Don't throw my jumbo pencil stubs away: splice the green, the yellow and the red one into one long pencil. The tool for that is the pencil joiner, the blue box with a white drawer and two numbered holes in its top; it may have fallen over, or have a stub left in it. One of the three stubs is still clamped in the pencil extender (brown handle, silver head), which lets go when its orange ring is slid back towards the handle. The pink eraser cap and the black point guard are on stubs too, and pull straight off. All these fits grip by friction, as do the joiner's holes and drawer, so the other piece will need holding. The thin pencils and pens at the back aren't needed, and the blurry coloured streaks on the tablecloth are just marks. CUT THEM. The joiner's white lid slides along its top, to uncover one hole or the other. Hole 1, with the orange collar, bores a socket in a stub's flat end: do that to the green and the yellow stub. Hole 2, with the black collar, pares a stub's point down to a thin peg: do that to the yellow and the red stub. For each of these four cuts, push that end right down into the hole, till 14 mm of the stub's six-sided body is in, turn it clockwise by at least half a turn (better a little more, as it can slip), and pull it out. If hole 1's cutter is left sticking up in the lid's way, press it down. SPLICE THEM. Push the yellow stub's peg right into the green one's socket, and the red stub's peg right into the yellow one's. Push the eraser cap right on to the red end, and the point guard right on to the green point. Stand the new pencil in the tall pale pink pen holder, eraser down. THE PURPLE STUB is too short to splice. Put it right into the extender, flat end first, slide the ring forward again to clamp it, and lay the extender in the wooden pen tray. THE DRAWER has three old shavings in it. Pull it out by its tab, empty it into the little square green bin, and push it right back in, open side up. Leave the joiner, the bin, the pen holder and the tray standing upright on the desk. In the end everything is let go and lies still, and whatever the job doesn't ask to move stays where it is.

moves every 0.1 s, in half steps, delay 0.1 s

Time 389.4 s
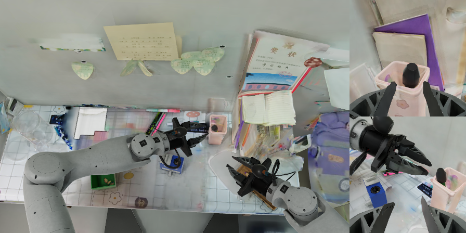C566 R544749320436547561569500572036e613677216 L529764355587528540539508408036e413705295

hold
hold
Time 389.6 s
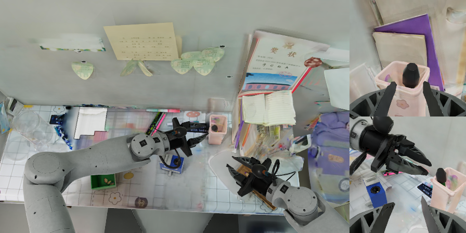C566 R544749320436547561569500572036e613677216 L529764355587528540539508408036e413705295

done
